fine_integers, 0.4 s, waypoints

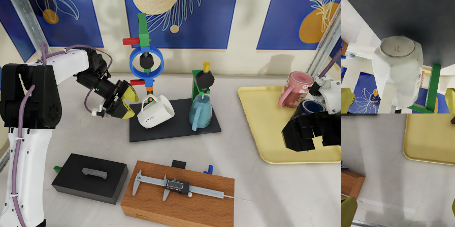R 216 -289 243, 45 9 -89, 19 -98 0, 93. L 446 149 99, -11 -80 -60, 97 4 -24, 93. Camera -81 -9 606, 70 4 -71, 5 -100 -1
21583,-28899,24260,-29927,-2902,-7323,9300,44600,14855,9948,15805,18608,-10369,9300

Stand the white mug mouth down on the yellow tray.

21573,-28899,24255,-29929,-2901,-7316,9300,43949,10142,6246,16019,18765,-10257,9300
